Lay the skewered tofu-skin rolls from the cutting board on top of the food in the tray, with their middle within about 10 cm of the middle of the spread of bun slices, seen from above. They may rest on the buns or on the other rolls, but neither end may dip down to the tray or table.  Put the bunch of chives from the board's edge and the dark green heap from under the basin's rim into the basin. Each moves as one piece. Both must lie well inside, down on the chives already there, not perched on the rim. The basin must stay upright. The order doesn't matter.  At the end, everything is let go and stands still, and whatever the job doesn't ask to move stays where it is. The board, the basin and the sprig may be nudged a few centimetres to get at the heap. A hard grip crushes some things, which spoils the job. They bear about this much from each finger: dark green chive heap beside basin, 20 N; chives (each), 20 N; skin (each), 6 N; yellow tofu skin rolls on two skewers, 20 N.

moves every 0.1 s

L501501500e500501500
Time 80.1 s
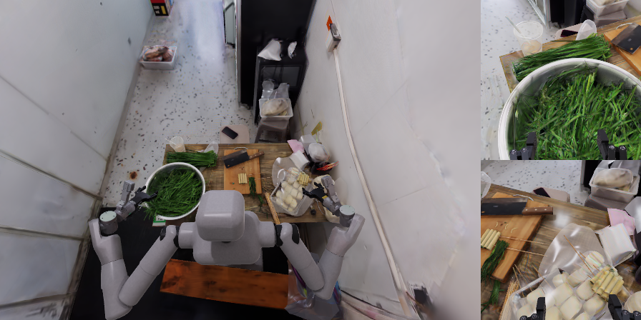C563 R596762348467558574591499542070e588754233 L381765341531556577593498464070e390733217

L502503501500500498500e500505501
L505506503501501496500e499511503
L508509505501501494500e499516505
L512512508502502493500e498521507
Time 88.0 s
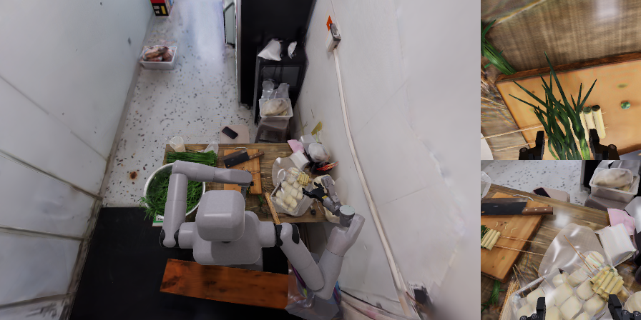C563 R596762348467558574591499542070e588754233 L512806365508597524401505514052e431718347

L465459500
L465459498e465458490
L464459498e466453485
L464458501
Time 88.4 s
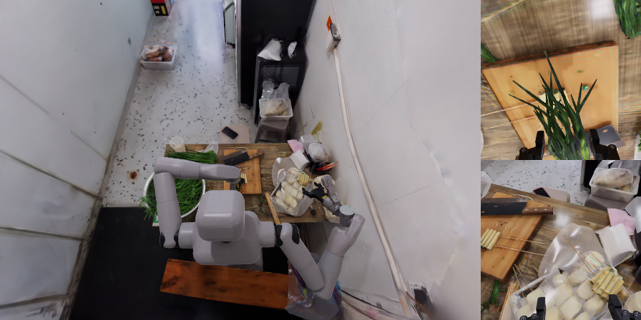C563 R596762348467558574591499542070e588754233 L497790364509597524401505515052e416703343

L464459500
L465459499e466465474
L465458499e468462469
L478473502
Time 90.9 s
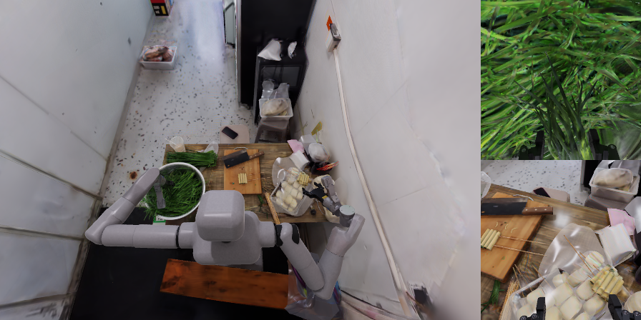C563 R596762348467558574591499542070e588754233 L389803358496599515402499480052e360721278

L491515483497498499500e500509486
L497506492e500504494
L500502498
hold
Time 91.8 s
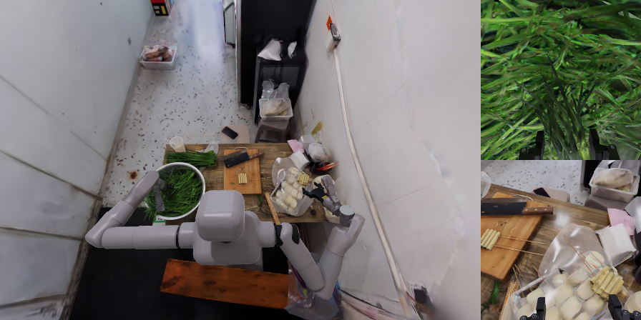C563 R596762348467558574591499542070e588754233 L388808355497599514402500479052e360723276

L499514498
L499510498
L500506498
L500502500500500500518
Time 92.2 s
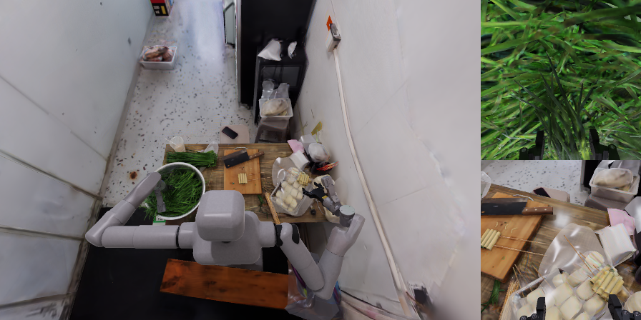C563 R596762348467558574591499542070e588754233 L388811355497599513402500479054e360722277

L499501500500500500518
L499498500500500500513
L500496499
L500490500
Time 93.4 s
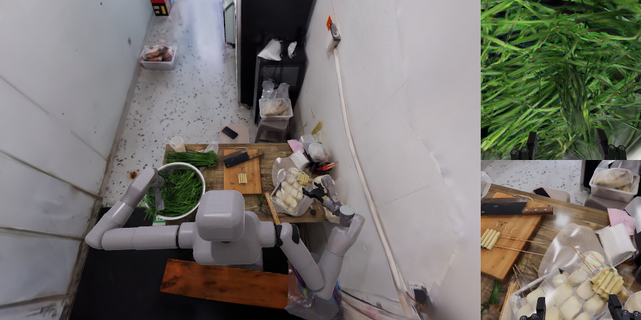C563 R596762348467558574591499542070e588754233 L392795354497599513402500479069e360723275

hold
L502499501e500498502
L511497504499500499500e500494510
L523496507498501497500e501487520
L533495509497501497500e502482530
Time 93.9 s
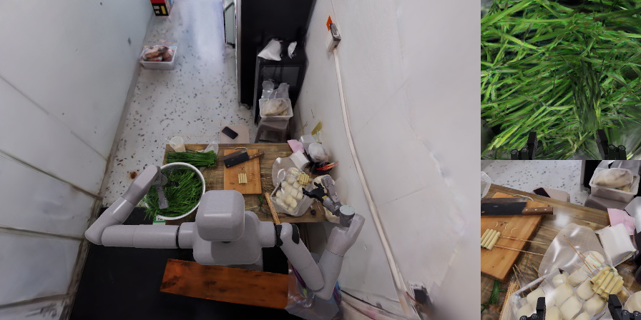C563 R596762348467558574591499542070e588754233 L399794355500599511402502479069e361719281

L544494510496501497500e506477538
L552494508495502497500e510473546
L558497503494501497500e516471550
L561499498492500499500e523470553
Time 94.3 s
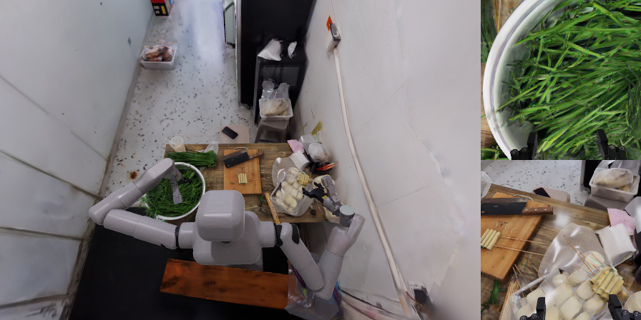C563 R596762348467558574591499542070e588754233 L421792357505600503403506478069e366709299

L562501492491500500500e531470555
L562504486491500502500e538472553
L557507479490499504500e544474551
L553510474491498505500e548478546
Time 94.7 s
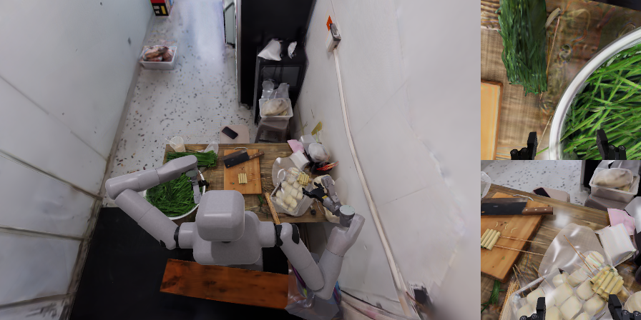C563 R596762348467558574591499542070e588754233 L446793350503599489403500474069e382698319

L545512472492498507500e551482541
L538513469492498509500e552485535
L530513470493498509500e550489529
L523512472495499508500e544493522
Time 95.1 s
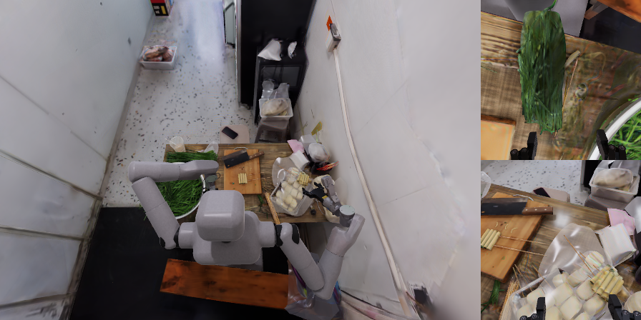C563 R596762348467558574591499542070e588754233 L461798338492597479406486470069e401692332

L517511476497499508500e537495516
L512508482498499506500e529497511
L507505489498500503500e517499506
L503503496e507500502
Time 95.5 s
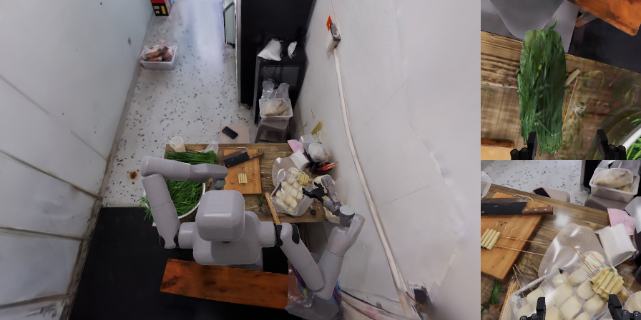C563 R596762348467558574591499542070e588754233 L464800331485596476407478470069e412690337

L501502499
L501501500
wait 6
L508516497500499500500e511509508
L521545491500498500500e531527520
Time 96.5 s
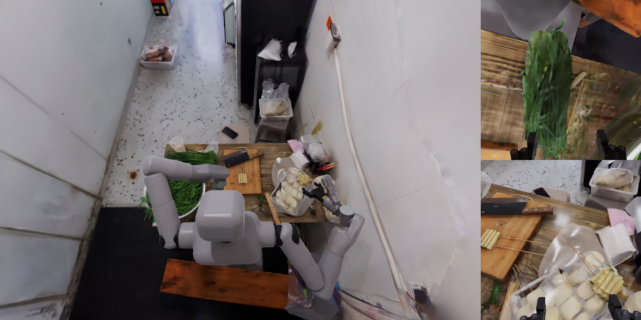C563 R596762348467558574591499542070e588754233 L468806331486596476408479468069e415692338

L522552487e536533522
L510529489e520520511
L502508496
hold
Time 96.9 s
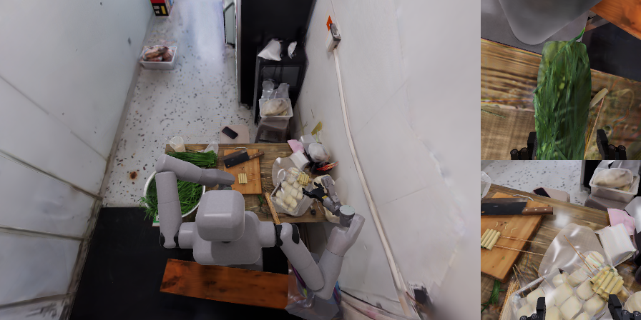C563 R596762348467558574591499542070e588754233 L472816327485596475408478468069e423700343

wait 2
L499505502
L498510502
L497512501
L496512501e492517503
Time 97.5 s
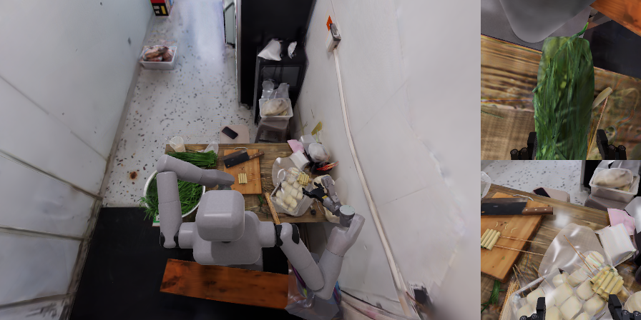C563 R596762348467558574591499542070e588754233 L471820329485596476408478468069e423702344

L497512501e490519503
L498512498
L498511499
L497512500
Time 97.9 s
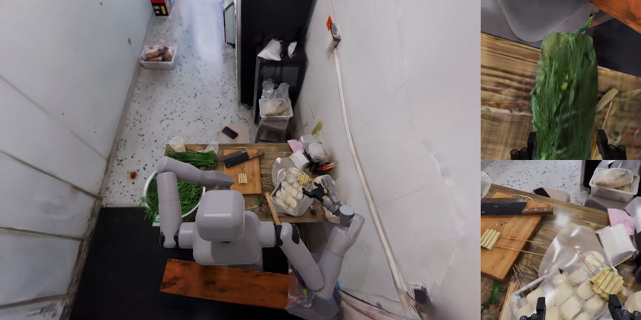C563 R596762348467558574591499542070e588754233 L470825329486596475408478468069e421708345

L498513499e495516502
L498513499e494518502
L494507495500499498500
L490502495501499497500
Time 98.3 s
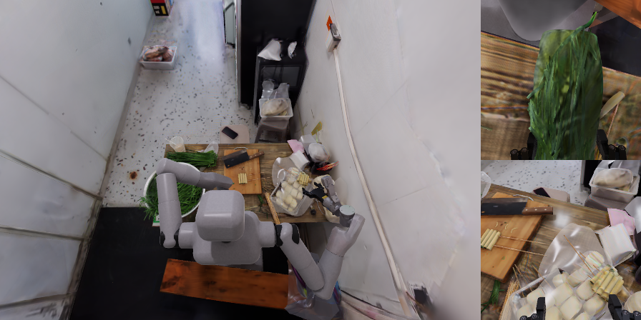C563 R596762348467558574591499542070e588754233 L468829328487596476407480468069e417713345

L492505495503498491500
L497509498506496485500e454511486
L497505497503497491500e465514489
L501500495499498497500
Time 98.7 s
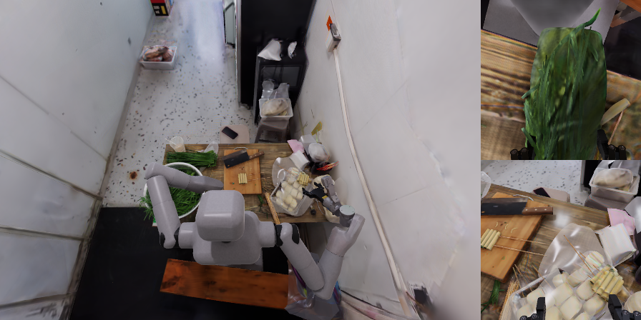C563 R596762348467558574591499542070e588754233 L467831328502598481407495464069e405716342

L502499499500500500494
L500499499500500500494
L500499499500501500490
L500499499500501500492
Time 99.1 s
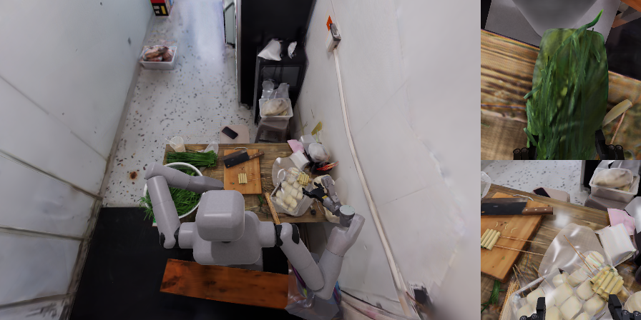C563 R596762348467558574591499542070e588754233 L468831328502598482407495464064e405716342

L500499499500500500494
L499499499500500500494
L499500499500500500494
L500500500500500500504
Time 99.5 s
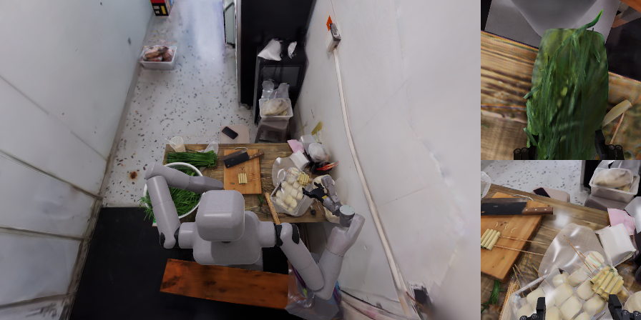C563 R596762348467558574591499542070e588754233 L468831327502598482407495464063e405716341

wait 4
L500490502
L500481504
L500467512500502500500
L500458518500505500500e488478491
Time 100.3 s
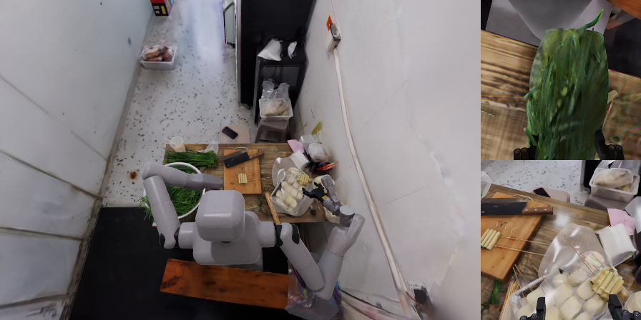C563 R596762348467558574591499542070e588754233 L467822329500598480406494466063e403710340

L501451526502506499500e489473489
L501449528502506499500
L500448531502506500500
L501448531502506499500
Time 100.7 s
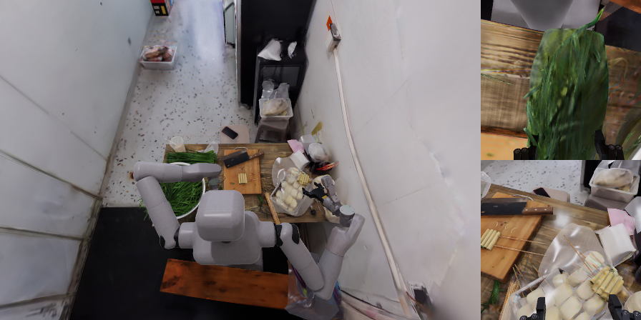C563 R596762348467558574591499542070e588754233 L467801339499598480403494476063e400700336

L501469521502503499500e504474491
L501490510e506483496
L499500503
hold
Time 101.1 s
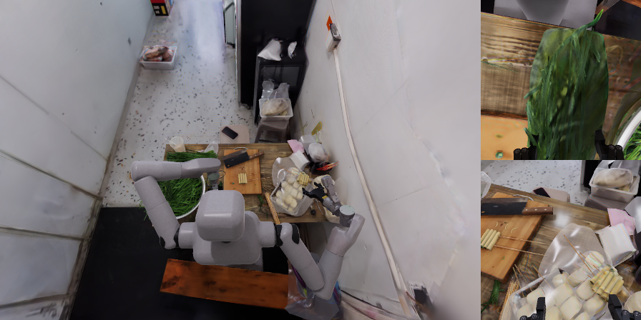C563 R596762348467558574591499542070e588754233 L467796342499598481403494478063e401695334

hold
hold
hold
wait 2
L495499504e496499497
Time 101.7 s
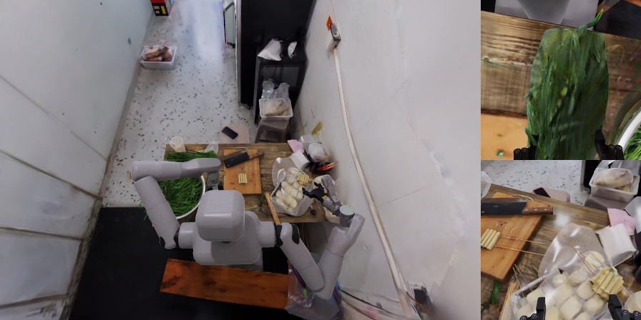C563 R596762348467558574591499542070e588754233 L467796343499598481403495478063e399695333

L479496515501499500500e484499490
L456492527502497500500e470500480
L436490533501495500500e459502471
L421490532501495500500e455505464
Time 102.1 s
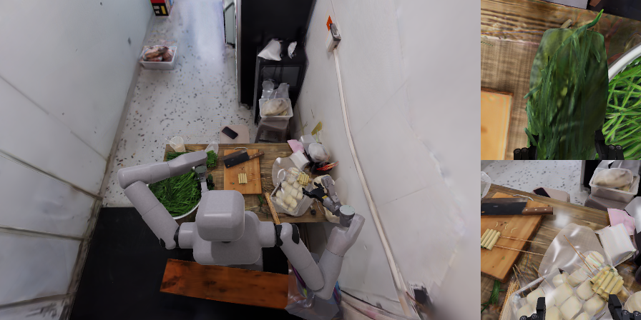C563 R596762348467558574591499542070e588754233 L447793353500598482403496476063e388695325

L414493524501495501500e456509459
L414496512500495501500e460512458
L423499503499496500500e467514460
L439502497499496500500e475513467
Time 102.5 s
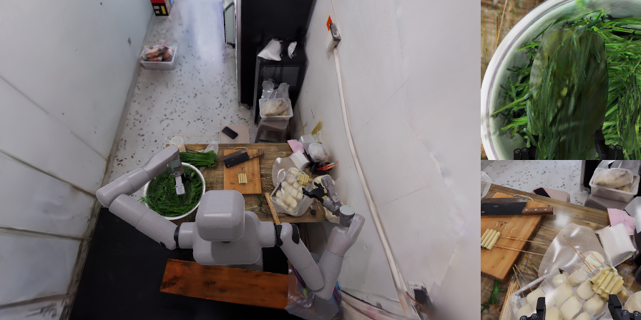C563 R596762348467558574591499542070e588754233 L415792358500598482404495472063e374699310

L462502496e486509479
L484501498e494504491
L496500500
hold
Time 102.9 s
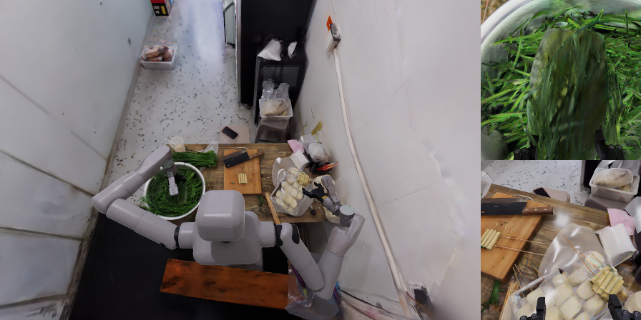C563 R596762348467558574591499542070e588754233 L408792357501598482405495470063e370701306

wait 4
L499506499
L500511499
L502514499
L501514499
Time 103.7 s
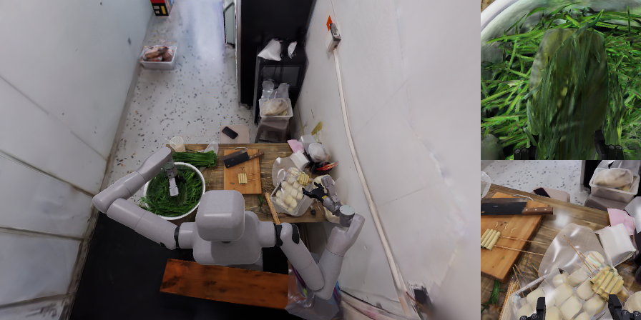C563 R596762348467558574591499542070e588754233 L408796357500598482405494470063e370703306

L501514499
L502514499
L502515499
L501515500
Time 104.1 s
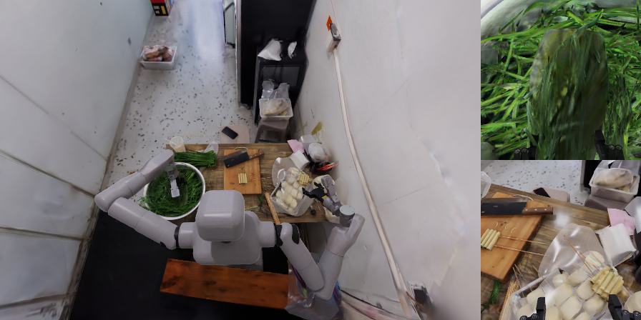C563 R596762348467558574591499542070e588754233 L408802357500598482405494470063e371705308

L501514500
L501514500e499512503
L502514499e498513502
L501515498
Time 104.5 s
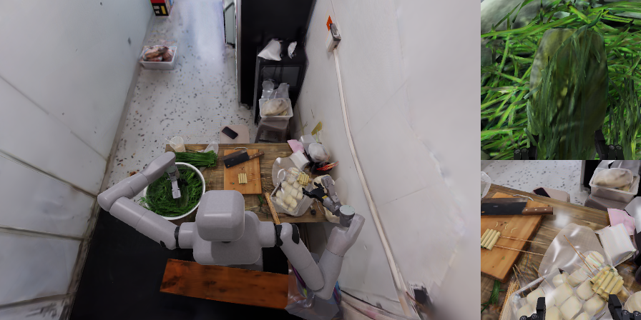C563 R596762348467558574591499542070e588754233 L408807357500598482405494470063e370708309

L501514499
L501514500
L502510500
L501505499
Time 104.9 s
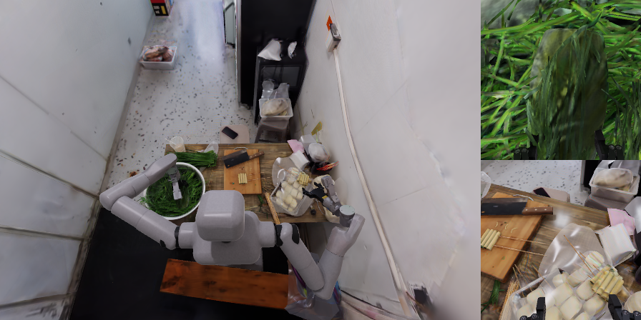C563 R596762348467558574591499542070e588754233 L408812357500598482405494470063e371710310

L501501500500500499514
L502500500500500499507
L501498500500500499505e498505498
L501496500e498504498
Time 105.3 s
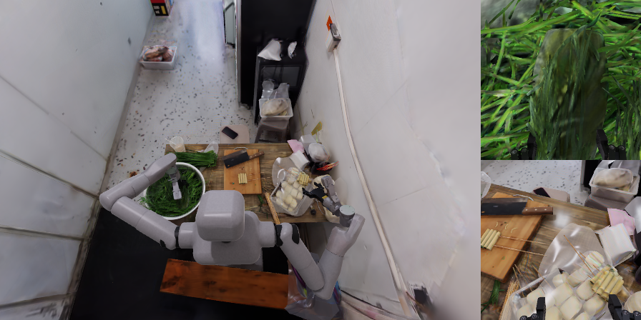C563 R596762348467558574591499542070e588754233 L408811357500598482405495470069e370710310

L501489499
L501482500
L501471505
L500463508
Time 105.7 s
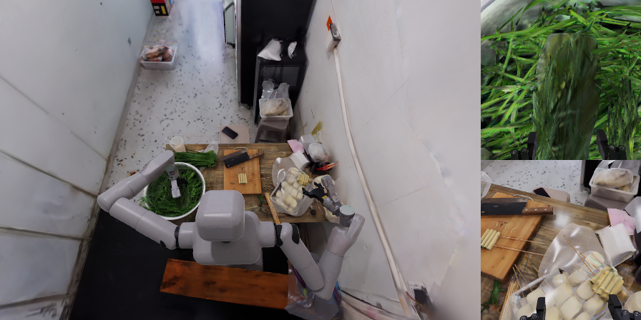C563 R596762348467558574591499542070e588754233 L408803357501598481405495470069e370708308

L500455513
L499451517
L499470513e509477503
L497490506
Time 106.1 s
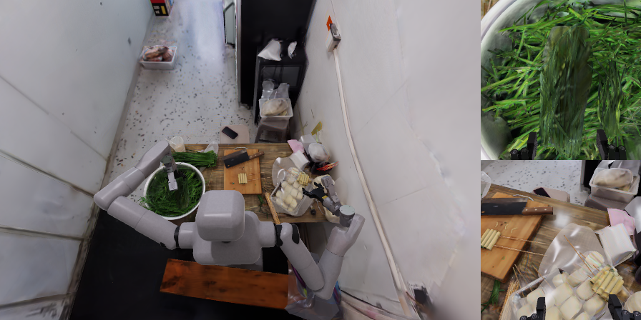C563 R596762348467558574591499542070e588754233 L408789362501598482405495470069e372700308

hold
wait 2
R499500501e500501501
R497502504501498501500e501503503
R494503509503496502500e501507507
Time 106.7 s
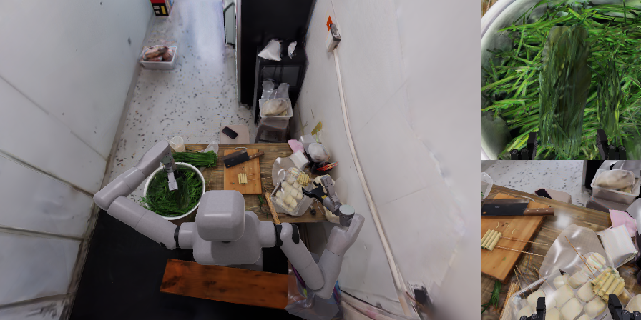C563 R595763349465557574590499543070e589755234 L408789362501598482405495470069e372700308

R491505513504495503500e502510511
R486506517505493503500e503513514
R482506521506491503500e504515518
R478506525507490504500e504516522
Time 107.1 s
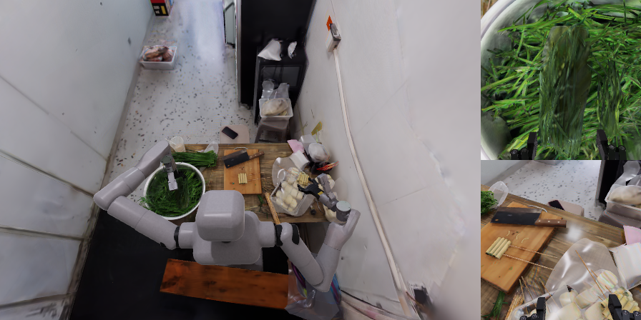C563 R589766356455550574585499553070e590760240 L408789362501598482405495470069e372700308

R474507528508489504500e504517526
R470507530509487504500e504518530
R465506532509485503500e505517533
R460506532510484502500e506516536
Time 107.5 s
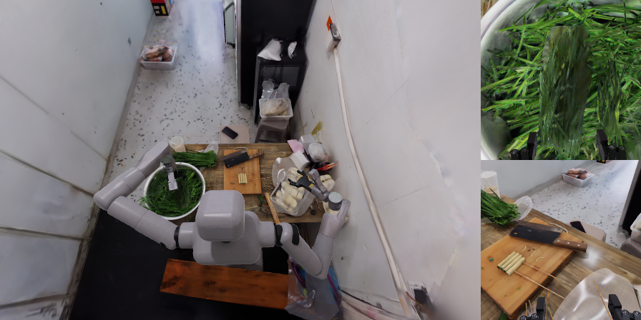C563 R576769368439539569573495568070e592767252 L408789362501598482405495470069e372700308

R456505532510483501500e505514538
R453506530510482500500e505512541
R450505528511481499500e505509543
R449506525510480497500e505506544
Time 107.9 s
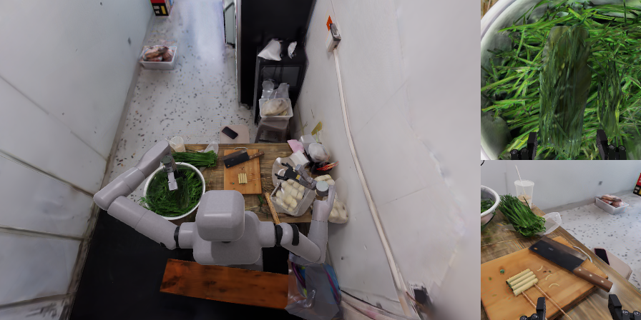C563 R556773380422531555552484584070e593771267 L408789362501598482405495470069e372700308

R449507521510480495500e505502545
R450507518511480494500e505499544
R453509514510480493500e505495543
R458512511510480491500e505492543
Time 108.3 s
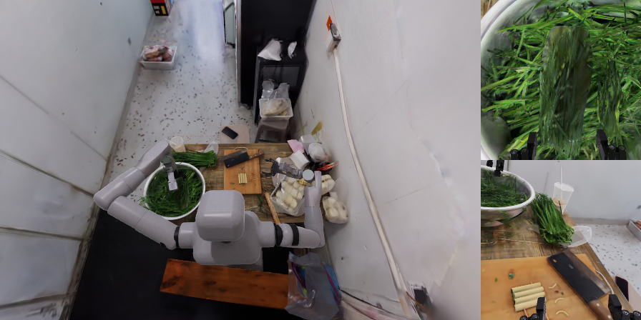C563 R536778385412532535524467591070e595770284 L408789362501598482405495470069e372700308

R464514508510480489500e504489541
R470516506510481489500e504486539
R477517505509482488500e504484536
R485519504508484487500e504483533
